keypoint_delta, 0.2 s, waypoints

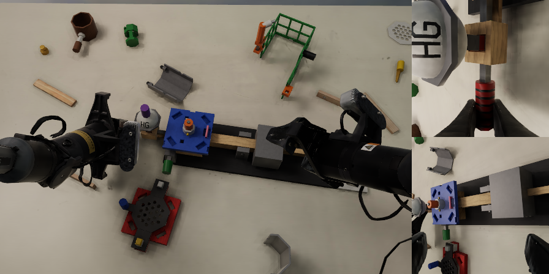R 147 548 252, -52 71 49, 71 67 -21, 90. L -163 667 351, 31 70 64, -11 70 -71, 16. Camera 705, 1 90 44, 100 -1 0

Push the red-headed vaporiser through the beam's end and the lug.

R500500500503503499497497501 L507501500501497502500503496
